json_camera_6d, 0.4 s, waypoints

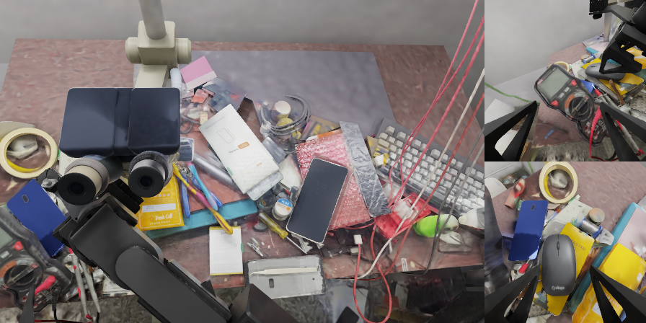R -260 84 535, -49 -7 87, 63 -72 30, 78. L -369 191 434, -13 -74 66, 90 19 38, 99. Camera 634, 11 -39 -91
{"right": {"position": [-0.260, 0.084, 0.535], "rotation": [-0.605, -0.693, -0.392, 0.629, -0.717, 0.298], "gripper": 0.078}, "left": {"position": [-0.369, 0.191, 0.434], "rotation": [0.408, -0.648, -0.643, 0.904, 0.188, 0.384], "gripper": 0.099}}

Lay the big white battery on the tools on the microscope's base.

{"right": {"position": [-0.148, 0.164, 0.514], "rotation": [-0.384, -0.867, -0.319, 0.862, -0.460, 0.214], "gripper": 0.079}, "left": {"position": [-0.369, 0.191, 0.434], "rotation": [0.408, -0.648, -0.643, 0.904, 0.188, 0.384], "gripper": 0.099}}
